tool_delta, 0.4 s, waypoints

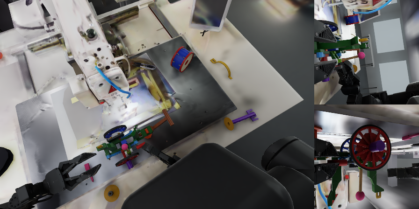R -45 679 113, -86 -1 51, 1 -100 -2, 13. L -219 640 57, 87 0 49, 48 13 -87, 38. Camera 757, 0 92 39, 100 0 0

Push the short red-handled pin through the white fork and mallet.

R500500500500500500487 L497481512501500487508
